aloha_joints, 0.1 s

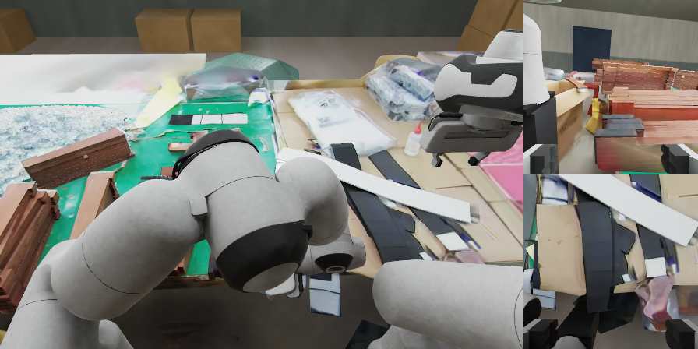R joints -9 -35 -16 -147 -10 111 25, 320 -470 366, -3 2 -100, 1 -100 -2, 78. L joints -84 44 19 -112 20 84 -118, 249 10 86, 7 97 -24, 100 -6 7, 76. Camera -218 24 800, 76 -5 -65, -6 -100 1
[-1.464, 0.766, 0.330, -1.951, 0.343, 1.473, -2.058, 0.98, -0.161, -0.613, -0.281, -2.561, -0.167, 1.931, 0.444, 1.00]

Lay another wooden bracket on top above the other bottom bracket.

[-1.456, 0.742, 0.353, -2.039, 0.360, 1.555, -2.075, 1.00, -0.161, -0.613, -0.281, -2.561, -0.167, 1.931, 0.444, 1.00]
